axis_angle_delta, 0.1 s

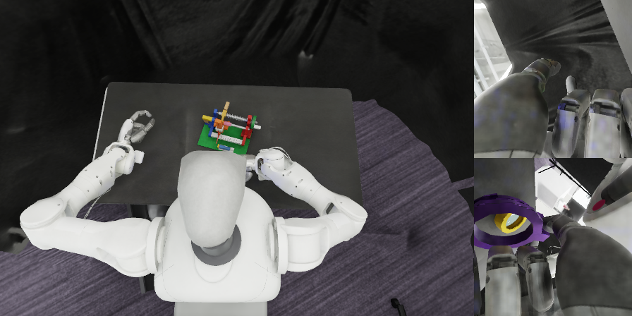R 244 -13 93, -58 57 -59, -76 -64 12, 13, tips -35 -88 192, -34 -108 192, -17 -77 100, 3 -78 93, 23 -84 83. L 491 277 185, 52 -84 -18, 77 55 -34, 21, tips -43 80 196, -41 109 196, -20 75 101, 1 77 96, 18 80 85. Camera -9 -42 1240, 30 -2 -95, -2 -100 1

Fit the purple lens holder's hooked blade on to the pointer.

right position: 0.6 0.2 0.8; rotation: 0.52 0.84 -0.13 4.0; gripper: 0.0
left position: 0.0 0.0 0.0; rotation: 0.58 -0.01 -0.81 0.1; gripper: 2.1; ring: 0.0 0.0 0.0; little: 0.0 0.0 0.0
